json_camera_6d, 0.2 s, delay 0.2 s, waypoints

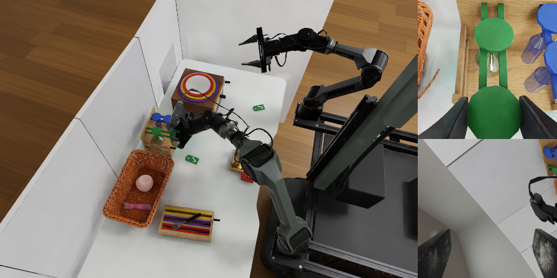R 128 -320 1045, -98 17 9, 20 89 41, 67. L -140 -22 1146, -66 22 71, 23 -85 48, 43. Camera 1107, 0 -52 -85
{"right": {"position": [0.128, -0.320, 1.045], "rotation": [0.014, -0.416, 0.909, 0.196, 0.893, 0.405], "gripper": 0.067}, "left": {"position": [-0.140, -0.022, 1.146], "rotation": [-0.713, -0.481, -0.510, 0.229, -0.847, 0.479], "gripper": 0.043}}

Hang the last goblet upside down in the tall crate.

{"right": {"position": [0.129, -0.320, 1.045], "rotation": [0.013, -0.416, 0.909, 0.196, 0.893, 0.406], "gripper": 0.067}, "left": {"position": [-0.147, -0.023, 1.148], "rotation": [-0.715, -0.484, -0.505, 0.228, -0.844, 0.486], "gripper": 0.000}}
